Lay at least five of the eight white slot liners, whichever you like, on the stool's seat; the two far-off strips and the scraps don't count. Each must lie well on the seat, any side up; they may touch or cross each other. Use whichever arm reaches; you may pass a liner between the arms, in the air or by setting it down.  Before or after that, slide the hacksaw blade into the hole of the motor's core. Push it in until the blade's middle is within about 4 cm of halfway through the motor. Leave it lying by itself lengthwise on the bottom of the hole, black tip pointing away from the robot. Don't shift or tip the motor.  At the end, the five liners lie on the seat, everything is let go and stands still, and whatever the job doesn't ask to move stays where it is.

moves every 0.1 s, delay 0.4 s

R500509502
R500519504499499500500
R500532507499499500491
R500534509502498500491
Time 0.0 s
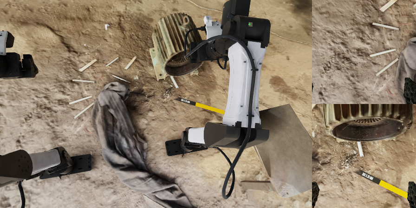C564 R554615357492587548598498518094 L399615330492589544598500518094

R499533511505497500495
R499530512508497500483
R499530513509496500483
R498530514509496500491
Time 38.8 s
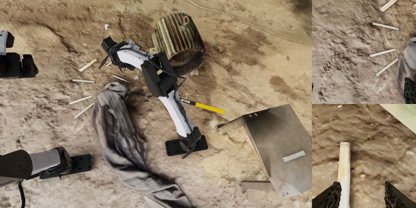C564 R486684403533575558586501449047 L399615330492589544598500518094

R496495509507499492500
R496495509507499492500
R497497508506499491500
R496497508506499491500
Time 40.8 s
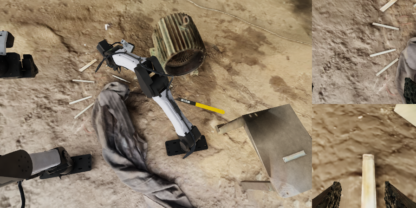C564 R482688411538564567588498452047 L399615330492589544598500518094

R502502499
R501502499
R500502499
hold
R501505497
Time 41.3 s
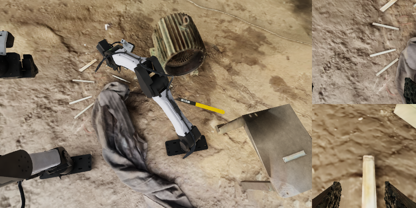C564 R481688411539564567587498452047 L399615330492589544598500518094

R502508495
R503510493
R503510494
R499505498
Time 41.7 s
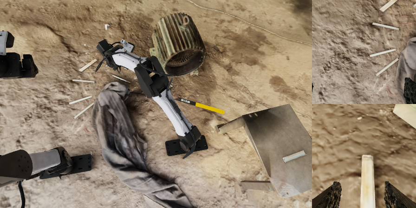C564 R482688411539564566587497452047 L399615330492589544598500518094

R496501501503500504500
R496504501502500504500
R497507500502500503500
R497507499501500503500
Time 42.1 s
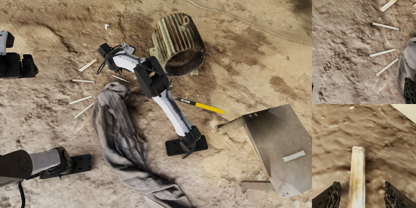C564 R484692408541565564587493452047 L399615330492589544598500518094

R498506499
R498506498
R498506498
R498506498
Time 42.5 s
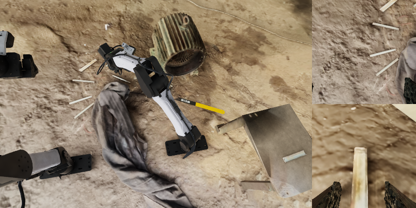C564 R483692409540564565587494452047 L399615330492589544598500518094

R498506498
R499506498
R499506497
R499506496
R499505496
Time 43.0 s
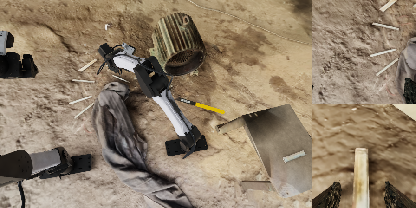C564 R483692409540564566587496451047 L399615330492589544598500518094

R500505496497498500460
R500505496497498500460
R500505495497498500472
R501505495496498500485
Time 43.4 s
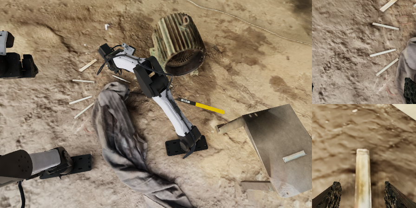C564 R483692410540563567587497450047 L399615330492589544598500518094

R501505495496498500485
R501505495495498499485
R501495495495498499490
R501486495495498499490
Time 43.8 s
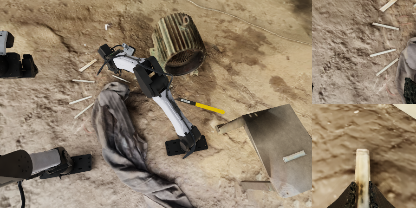C564 R483692410539562568587499450016 L399615330492589544598500518094

R501472495495498499490
R501458495495498499490
R500459496496499500490
R499460499
R498460503
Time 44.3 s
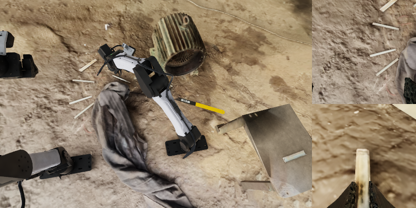C564 R483692410539562568587499450016 L399615330492589544598500518094

R497462504504500503490
R496461506505500503490
R496461506505500503490
R496463507505500504490
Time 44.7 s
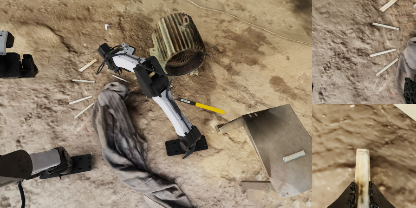C564 R484692408541566564587493452016 L399615330492589544598500518094

R497472505504500503490
R500487503
hold
R503508499
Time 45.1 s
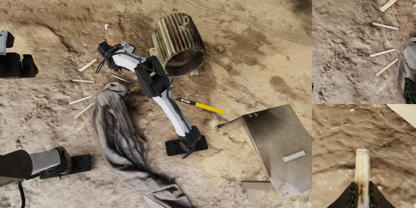C564 R483687408540566564587494452016 L399615330492589544598500518094

R502508499
R502508499
R502508500
R501508500
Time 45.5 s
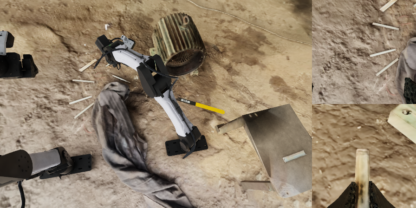C564 R482680409537565567588499452016 L399615330492589544598500518094

R501508500
R501507500
R501507500
R501507500
R501507500
R501507500
R500504500
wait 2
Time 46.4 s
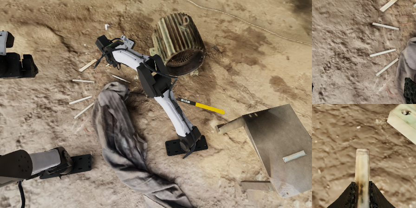C564 R482680409538565566588498452016 L399615330492589544598500518094

hold
hold
R505484498501498501490
R511468495501497502490
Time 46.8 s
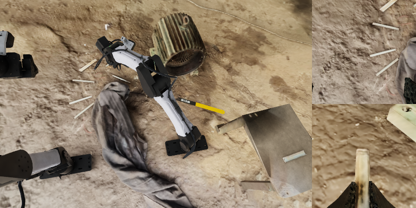C564 R482682409539565566588497452016 L399615330492589544598500518094

R518449490502495504490
R519424492505494509490
R511427499507495512490
R511427499508495513490
R515438493506493511490
R523443485504491510490
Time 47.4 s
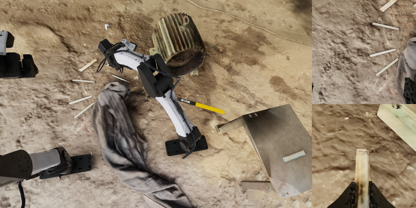C564 R487681405540566564589489455016 L399615330492589544598500518094

R526434484505491512490
R528428485508490514490
R528428484509490514490
R531436481509489513490
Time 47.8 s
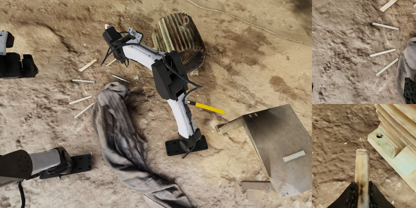C564 R493662403534564569591497458016 L399615330492589544598500518094

R531442481510489512490
R532450480510489512490
R531453481511489512490
R528458483511490512490
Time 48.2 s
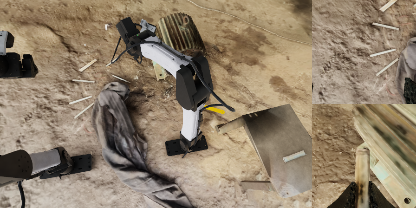C564 R505644397525563573593505464016 L399615330492589544598500518094

R526461484511490511490
R524464484512490511490
R525468483512491511490
R526470482513491510490
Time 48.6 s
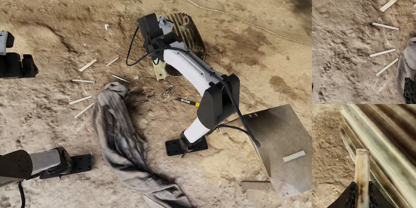C564 R519632390518560578594512469016 L399615330492589544598500518094

R526470482514491510490
R526472481514492510490
R526473481515492509490
R525475481516492509490
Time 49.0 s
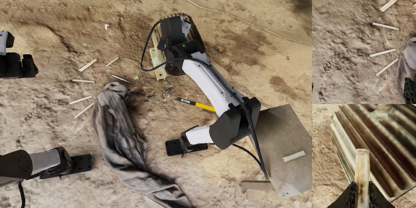C564 R529626385513556581595518473016 L399615330492589544598500518094

R524478481516493508490
R523479481516494507490
R522478481516494506490
R522480480516496505490
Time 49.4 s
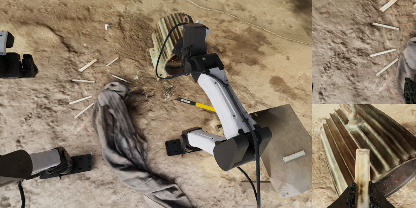C564 R545622378511551585593524474016 L399615330492589544598500518094

R522480479517497503490
R521482479516497502490
R522482478516498501490
R522482478515499501490
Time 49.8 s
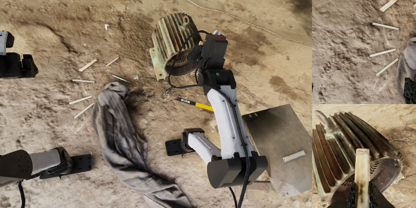C564 R558621371513545588591529471016 L399615330492589544598500518094

R520483478515500500490
R519484478514501499490
R518487477512502498490
R519487477511502497490
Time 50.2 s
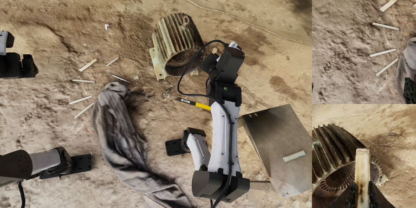C564 R571621362521540589588533465016 L399615330492589544598500518094

R518488476509503496490
R518491475507504496490
R516494476506504496490
R516496475504505496490
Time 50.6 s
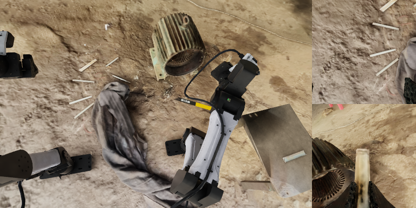C564 R583620353533535588582535455016 L399615330492589544598500518094

R516496475502505496490
R516495475501505496490
R516493475500505495490
R515488475500505494490
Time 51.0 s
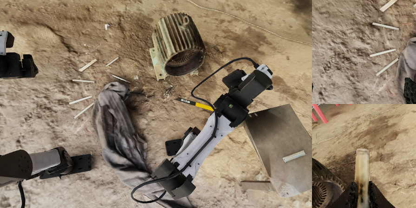C564 R594619345546532583576535444016 L399615330492589544598500518094

R515484476500505493490
R516481476499504494490
R517482476498504494490
R517483477497504494490
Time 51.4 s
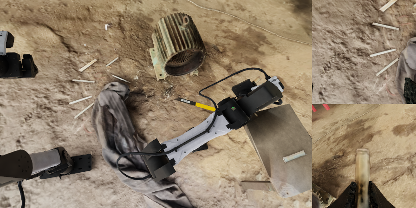C564 R605622331561536570563532429016 L399615330492589544598500518094

R515484477496503494490
R516484476495502494490
R517483475494502494490
R516484475494501494490
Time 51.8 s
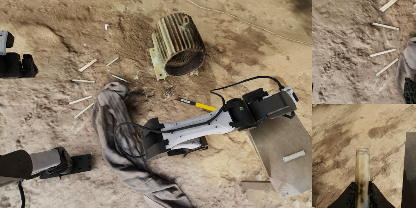C564 R613621320571540559551528419016 L399615330492589544598500518094

R515485476493500495490
R516485475493500495490
R516487475493499495490
R516490474492498496490
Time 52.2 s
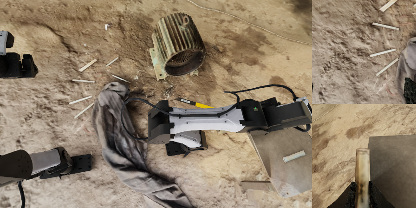C564 R622622306577547543538521410016 L399615330492589544598500518094

R516493475492498496490
R514495477492497496490
R513498481492496497490
R511500483493496498490
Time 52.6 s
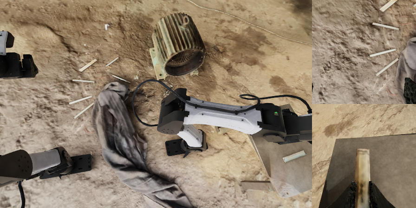C564 R630624293578554531528514405016 L399615330492589544598500518094

R510498487493496497490
R507497492494496496490
R504496496496496496490
R503496499497496495490
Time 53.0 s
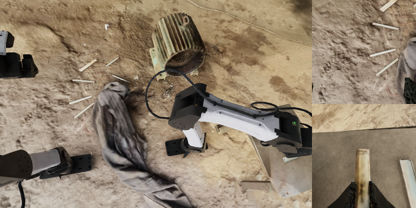C564 R635628283575561523524507403016 L399615330492589544598500518094

R503496500498496495490
R503496501499496496490
R503498501499497496490
R503497501500497496490
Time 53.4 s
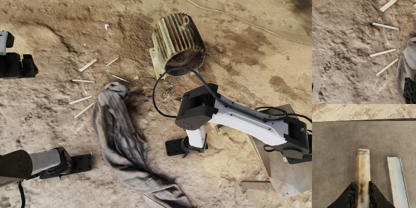C564 R636632278573566520525502403016 L399615330492589544598500518094

R502497503500497495490
R502499503501498495490
R502499503501498495519
R502499503501498495519
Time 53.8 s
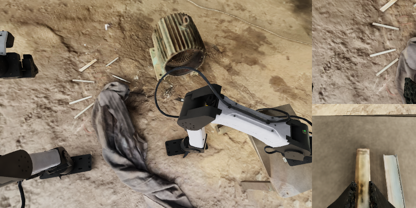C564 R637634277571567519526499403016 L399615330492589544598500518094

R501499503501498495516
R501497504502497495500
R501497504502497495500
R500498505502497496500
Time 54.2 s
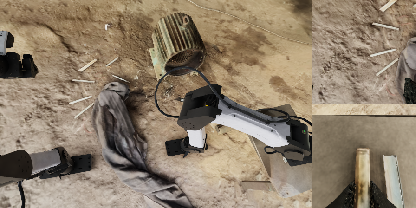C564 R637634277571568518526498403025 L399615330492589544598500518094

R499498505502498497500
R499498505
R498498505
R498498504
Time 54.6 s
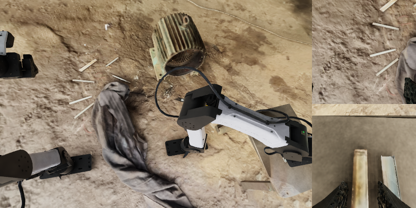C564 R638634276573566518526498404033 L399615330492589544598500518094

R498498503
R498498503
R499498502
R499498501
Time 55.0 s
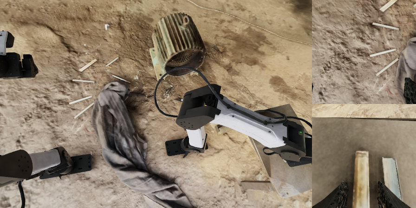C564 R638634277574564520527498404033 L399615330492589544598500518094

R499498500
R499498500
hold
hold
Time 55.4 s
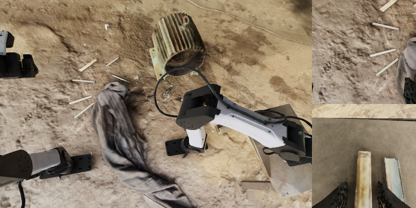C564 R638634277574564521528499404033 L399615330492589544598500518094

hold
R501498500
R501498500
R501498499
R501498499
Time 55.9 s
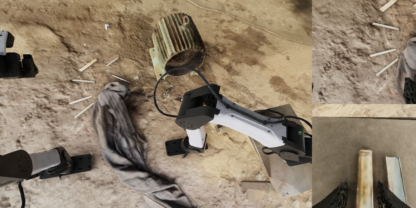C564 R637634277574564521528499404033 L399615330492589544598500518094

R501498499
R501498500
hold
R501498499
R501490499
R501481499
R496476507498498499500
R492478515497496500500
R483485526495493502500
R477485531493491502500
R474483531492491501500
R472486529491490501495
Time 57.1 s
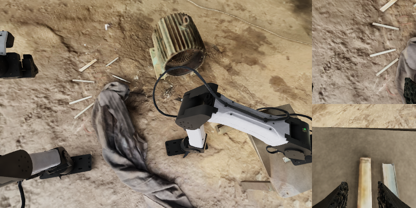C564 R637628278575563521529498404033 L399615330492589544598500518094

R471492528491490502495
R471496528490489503500
R470500527490488504500
R469502526489488503500
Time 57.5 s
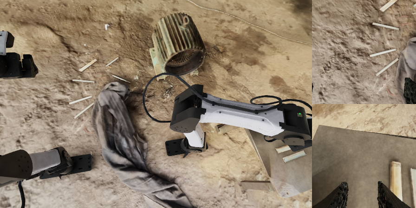C564 R631622290572564527539494408033 L399615330492589544598500518094

R469504524489488503500
R468506523490487503500
R469507521491488503500
R469508521491487504500
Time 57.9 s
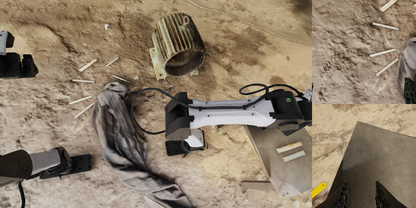C564 R622620302566567534553490416029 L399615330492589544598500518094

R468509521492487504500
R468511520492487504500
R468511519493487504500
R468513518493487504500
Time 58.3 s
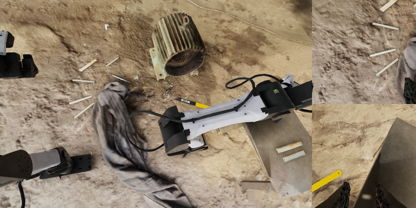C564 R611621313557572540568487428029 L399615330492589544598500518094

R468516517493487504500
R468518517493486504500
R468521517492486505500
R468523516492486505500
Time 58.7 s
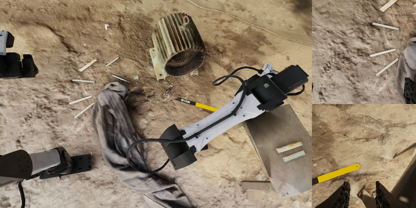C564 R600623323545576547582487444029 L399615330492589544598500518094

R468524516491486505500
R469525517491487505500
R469525518491487504500
R469525518491487503500
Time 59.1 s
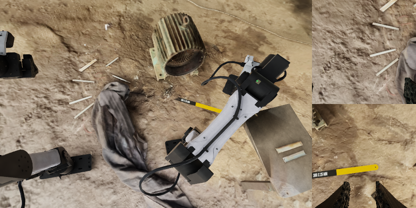C564 R588625332531579553592488463029 L399615330492589544598500518094

R470526519491487503500
R470525520492487502500
R470523521493488500500
R470520523495487499500
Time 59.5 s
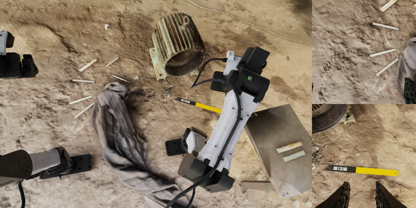C564 R574629339516581556598492483029 L399615330492589544598500518094

R470519525496488498500
R469518525497488498500
R468519525497488498500
R467519524498489497500
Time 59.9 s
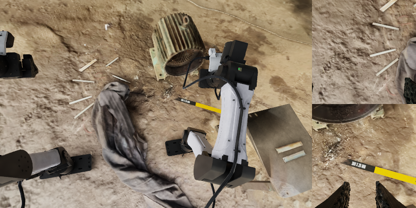C564 R562634344501586551600497503029 L399615330492589544598500518094

R467519524498489496500
R466518524499489496500
R466518524499489496500
R465516525501489496500
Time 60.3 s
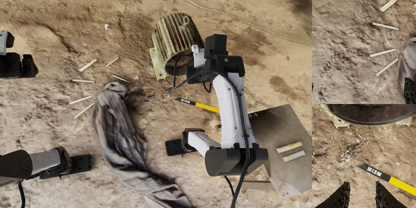C564 R549638350492588547598498521029 L399615330492589544598500518094

R463514525502488496500
R462512526503488496500
R461510527504488496500
R461509528505488496500
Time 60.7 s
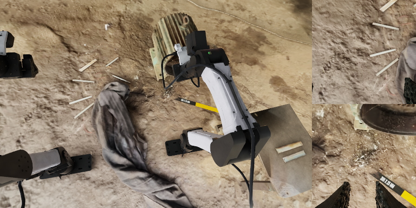C564 R536643355486590541593499536029 L399615330492589544598500518094

R461511527505488497500
R460513527505487497500
R460514526505486496500
R459516526505485497500
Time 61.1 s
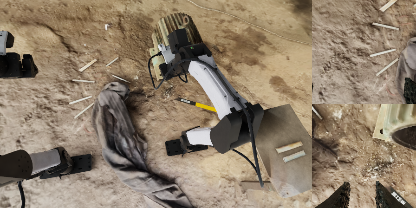C564 R524648360481591537587498549029 L399615330492589544598500518094

R459518526505485497500
R459520525505485498500
R460524525504484498500
R461527525504483499500
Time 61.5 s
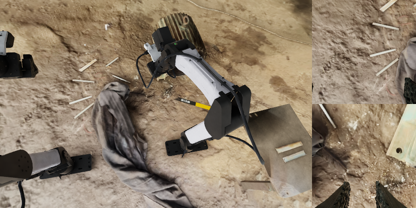C564 R511652365478591534580497560029 L399615330492589544598500518094

R462529525503483500500
R463533523503482501500
R464535521502482502500
R465538518502481502500
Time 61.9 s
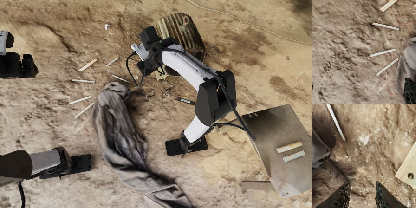C564 R500658371475591532571495570029 L399615330492589544598500518094

R465540514501482502500
R466538509501483503500
R469535506501484503500
R473530504501486503500
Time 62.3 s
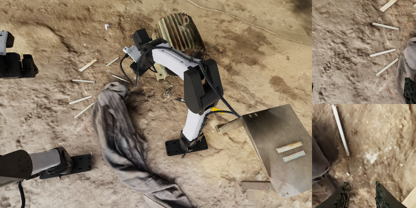C564 R491668376470592527561496579029 L399615330492589544598500518094

R480521505502490502500
R483518503502492501500
R484517502502492501500
R484520501501492501500
